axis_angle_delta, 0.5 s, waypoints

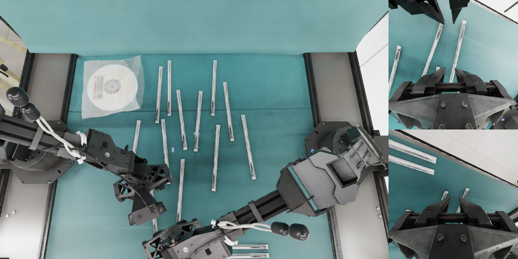R -238 56 40, 6 19 -98, -39 91 15, 20. L -119 110 54, -25 -13 -96, -36 93 -3, 25. Camera -156 -16 796, 29 1 -96, 1 -100 -1

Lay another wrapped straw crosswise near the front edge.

right position: 1.0 4.7 0.5; rotation: 0.19 0.14 -0.97 12.1; gripper: 2.1
left position: 2.1 2.0 -0.7; rotation: 0.12 0.11 -0.99 10.5; gripper: 2.6
